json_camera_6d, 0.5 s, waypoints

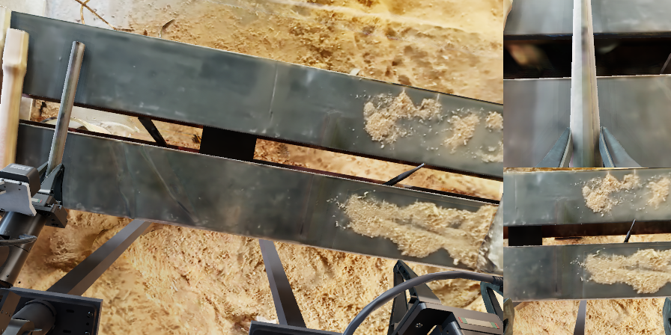R 206 120 353, 3 -52 85, 98 19 8, 98. L -347 5 582, 11 -82 57, 98 18 6, 19. Camera 637, 5 8 -100
{"right": {"position": [0.206, 0.120, 0.353], "rotation": [0.200, -0.833, -0.517, 0.979, 0.187, 0.078], "gripper": 0.098}, "left": {"position": [-0.347, 0.005, 0.582], "rotation": [0.153, -0.551, -0.821, 0.982, 0.181, 0.062], "gripper": 0.019}}

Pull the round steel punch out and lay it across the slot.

{"right": {"position": [0.206, 0.120, 0.353], "rotation": [0.200, -0.833, -0.517, 0.979, 0.187, 0.078], "gripper": 0.098}, "left": {"position": [-0.352, 0.015, 0.601], "rotation": [0.162, -0.606, -0.779, 0.982, 0.174, 0.069], "gripper": 0.013}}
